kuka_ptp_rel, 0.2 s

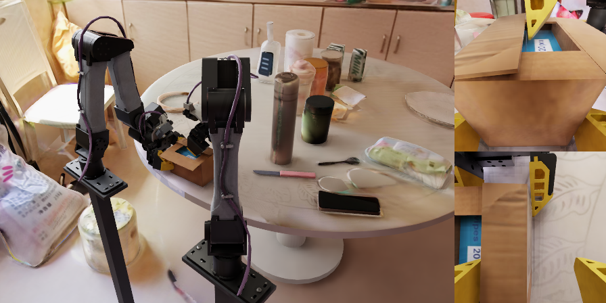R joints 41 105 74 -45 -24 -50, 243 45 85, -10 45 -89, 99 10 -5, 77. L joints 1 103 18 14 78 71, 199 104 33, 10 -97 -20, -100 -10 0, 72. Camera -427 -637 730, 61 54 -57, 66 -75 0

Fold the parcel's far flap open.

R: PTP_REL {A1 -0.78, A2 1.38, A3 4.76, A4 -4.02, A5 -0.09, A6 -1.00}
R: GRIP(75.9)
L: PTP_REL {A1 0.00, A2 0.03, A3 0.14, A4 -0.12, A5 0.01, A6 -0.02}
L: GRIP(56.2)
